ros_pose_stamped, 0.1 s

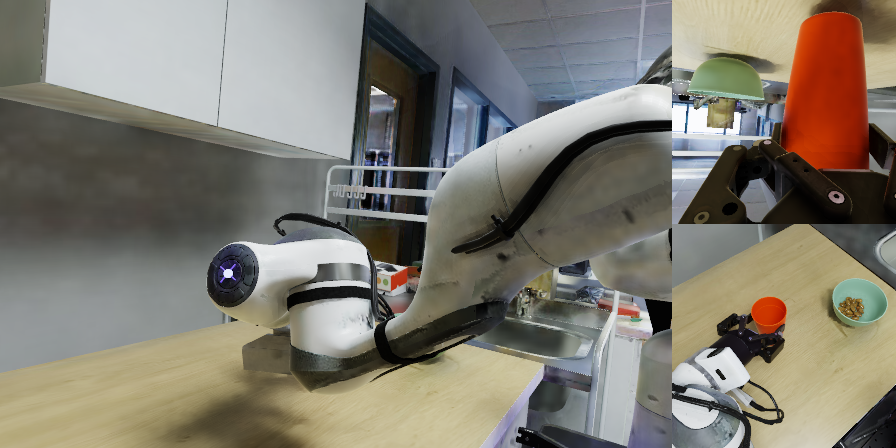R 521 84 110, 27 -90 -33, 95 31 -7, 77. Camera 81 736 307, 55 -84 -4, -83 -55 8
pose: {position: {x: 0.5209, y: 0.0840, z: 0.1099}, orientation: {x: 0.463, y: 0.672, z: -0.363, w: 0.451}}
gripper: {position: 0.0769}

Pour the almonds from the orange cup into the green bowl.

pose: {position: {x: 0.5385, y: 0.0906, z: 0.0997}, orientation: {x: 0.463, y: 0.671, z: -0.351, w: 0.461}}
gripper: {position: 0.0372}
